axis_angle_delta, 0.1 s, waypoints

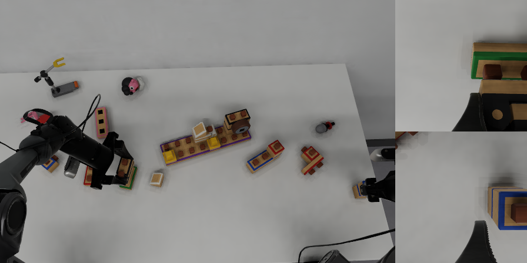R 189 -452 89, 25 1 -97, 0 -100 0, 59. L 281 174 55, -11 -48 -87, 97 -24 1, 63. Camera 5 1 853, 43 -3 -90, -6 -100 1

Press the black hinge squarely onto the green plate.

right position: 0.0 0.0 0.0; rotation: -0.98 -0.18 0.03 0.2; gripper: 5.8
left position: -0.3 0.0 -0.4; rotation: -0.30 0.18 0.94 0.4; gripper: 5.2
